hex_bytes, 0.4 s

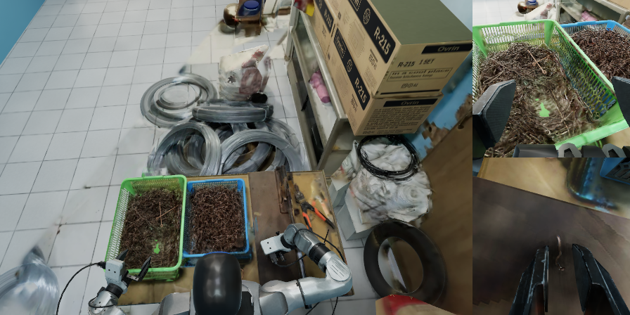R 99 1043 280, -46 87 -19, -34 2 94, 19. L -348 906 243, 31 28 91, 95 -6 -30, 82. Camera 1057, -2 82 57, 100 3 0

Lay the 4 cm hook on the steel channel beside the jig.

85280576281A800801B0A800800800800800800000
